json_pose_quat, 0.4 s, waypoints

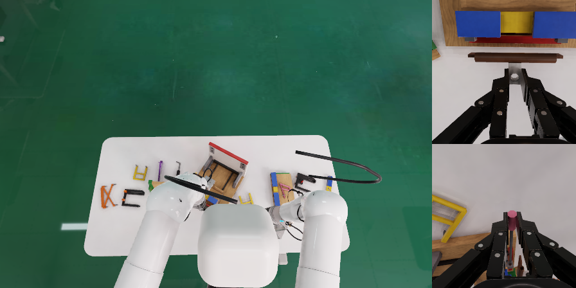R 398 -126 64, 8 42 -91, -87 47 14, 11. L 456 81 76, 11 -1 -99, -47 -88 -4, 15. Camera 75 8 1393, 47 1 -88, 4 -100 1
{"right": {"position": [0.398, -0.126, 0.064], "rotation": [0.141, -0.489, 0.845, 0.164], "gripper": 0.011}, "left": {"position": [0.456, 0.081, 0.076], "rotation": [0.009, -0.969, 0.242, -0.054], "gripper": 0.015}}

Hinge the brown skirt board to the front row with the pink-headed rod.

{"right": {"position": [0.398, -0.126, 0.065], "rotation": [0.141, -0.488, 0.846, 0.164], "gripper": 0.000}, "left": {"position": [0.458, 0.079, 0.070], "rotation": [0.009, -0.969, 0.243, -0.052], "gripper": 0.000}}
